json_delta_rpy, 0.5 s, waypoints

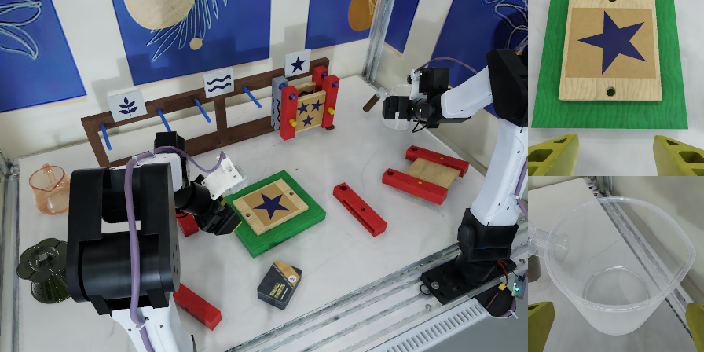R 453 -489 75, 75 -37 -55, -44 -90 1, 92. L 290 116 82, 8 -63 -77, -99 -14 1, 51. Camera -200 257 693, 65 -29 -70, -41 -91 0

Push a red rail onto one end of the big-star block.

{"right": {"position": {"x": -34.6, "y": 23.5, "z": 50.8}, "rotation": {"roll": -0.1, "pitch": 1.1, "yaw": 1.1}}, "left": {"position": {"x": 9.3, "y": -17.6, "z": -32.3}, "rotation": {"roll": -0.3, "pitch": -0.4, "yaw": 0.3}, "grip": 0.54}}
